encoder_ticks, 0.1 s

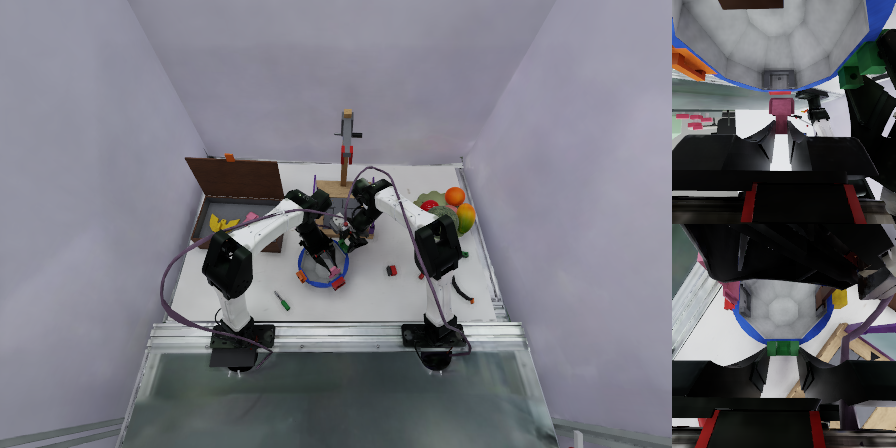R joints 30 118 97 -73 -49 -96, 279 -25 116, -43 62 -66, 83 55 -1, 44. L joints -38 106 88 -76 30 -69, 184 26 161, -36 -36 -86, 56 -82 11, 19. Camera -132 25 973, 50 -2 -87, -1 -100 2
2388,3389,3152,1213,1491,958,44,1619,3250,3050,1179,2385,1267,19

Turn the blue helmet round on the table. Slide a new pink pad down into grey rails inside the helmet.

2388,3389,3152,1213,1491,958,0,1619,3257,3021,1197,2388,1267,0
